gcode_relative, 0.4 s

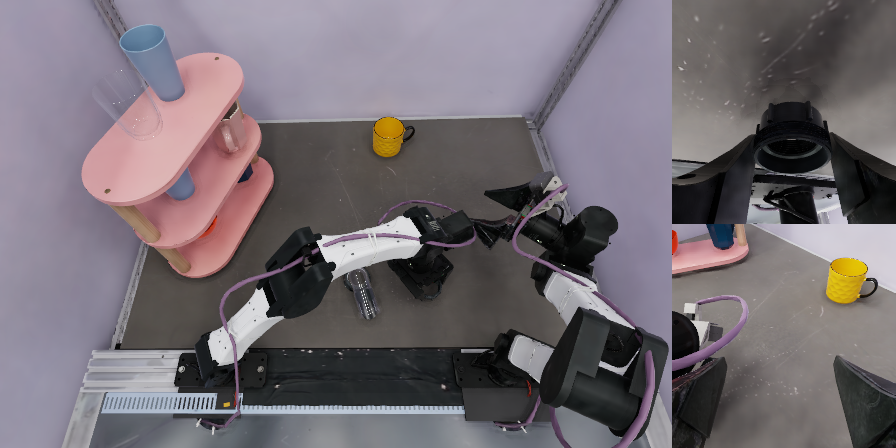R 299 -262 200, 64 77 0, 77 -64 -2, 88. L 180 -167 40, 4 -13 -99, 58 -81 13, 57. Camera -107 21 854, 49 3 -87, 0 -100 -4

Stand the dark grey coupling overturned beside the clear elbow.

T1 G91 G1 X-0.1 Y0.1 Z0.4 A0.0 B0.0 C0.0 S88.6
T2 G91 G1 X1.6 Y-4.3 Z-12.4 A2.3 B0.6 C0.2 S16.4
